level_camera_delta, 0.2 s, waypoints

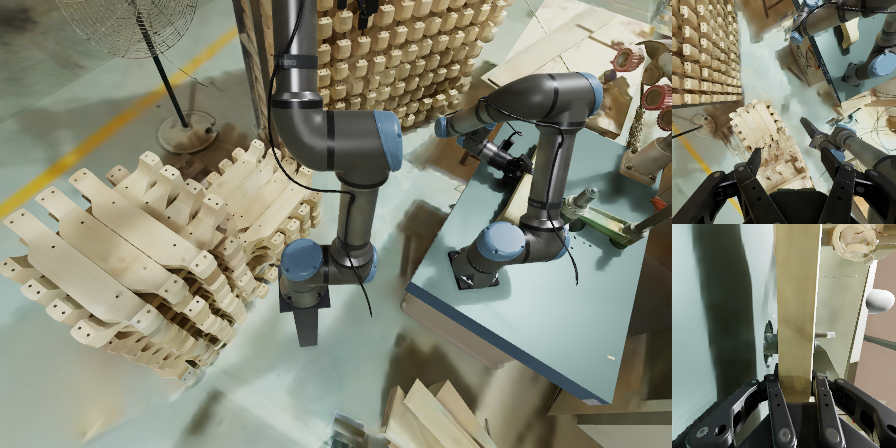R 814 1022 817, 80 5 -60, 5 -100 -2, 42. L 61 450 807, 0 100 0, 50 -1 -87, 87. Camera 1096, 5 86 50, 100 -5 0

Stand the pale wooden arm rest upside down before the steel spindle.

R500503500501500500460 L500500500500499500501
